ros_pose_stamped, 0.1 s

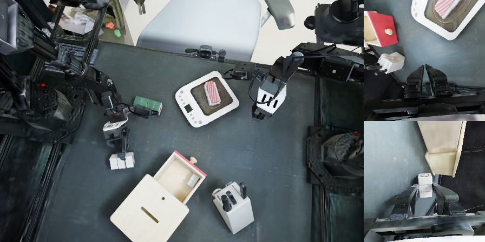R 100 -199 40, 78 36 -51, 50 12 86, 36. L -49 172 130, 36 -14 -92, -85 35 -39, 0. Camera 178 -6 745, -29 -4 -96, -16 99 0
right_pose: {position: {x: 0.1000, y: -0.1992, z: 0.0401}, orientation: {x: 0.504, y: 0.707, z: 0.431, w: 0.246}}
right_gripper: {position: 0.0364}
left_pose: {position: {x: -0.0491, y: 0.1717, z: 0.1298}, orientation: {x: -0.548, y: 0.813, z: -0.163, w: 0.114}}
left_gripper: {position: 0.0000}

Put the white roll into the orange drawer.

right_pose: {position: {x: 0.1028, y: -0.2031, z: 0.0403}, orientation: {x: 0.504, y: 0.705, z: 0.431, w: 0.251}}
right_gripper: {position: 0.0255}
left_pose: {position: {x: -0.0492, y: 0.1715, z: 0.1298}, orientation: {x: -0.547, y: 0.813, z: -0.164, w: 0.113}}
